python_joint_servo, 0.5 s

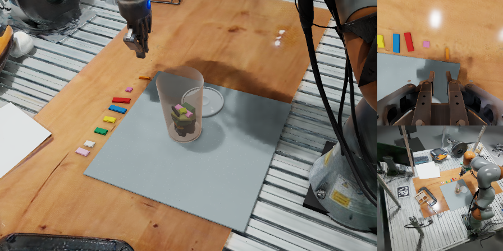R joints -12 38 4 -82 -5 60 -17, 585 -98 116, 1 -1 -100, 20 -98 1, 21. Camera 67 565 739, 35 -57 -74, -89 -46 -6
arm.servo_j([-0.207, 0.656, 0.074, -1.439, -0.082, 1.048, -0.301])
arm.gripper.move(0.021)

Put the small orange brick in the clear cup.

arm.servo_j([-0.239, 0.782, 0.092, -1.363, -0.103, 1.008, -0.396])
arm.gripper.move(0.022)
